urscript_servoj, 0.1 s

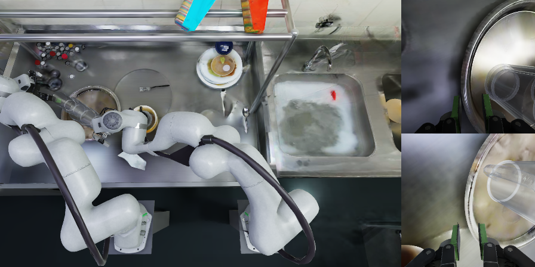R joints 36 64 32 -67 -55 147 -64, 461 426 73, 30 36 -88, 41 79 46, 28. L joints 26 65 37 -54 -57 95 81, 599 752 86, 19 -40 -90, -33 -88 33, 29. Camera 46 -38 1140, 32 1 -95, 0 -100 -1
servoj([0.6337, 1.1193, 0.5647, -1.1756, -0.9552, 2.5657, -1.1087]) # right
rq_move(174) # right
servoj([0.4586, 1.1368, 0.6390, -0.9484, -0.9938, 1.6559, 1.4103]) # left
rq_move(170) # left

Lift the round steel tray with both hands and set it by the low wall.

servoj([0.6774, 1.2011, 0.5439, -1.0766, -0.9576, 2.5777, -1.1165]) # right
rq_move(173) # right
servoj([0.4952, 1.1950, 0.6108, -0.8843, -1.0019, 1.6571, 1.4035]) # left
rq_move(169) # left
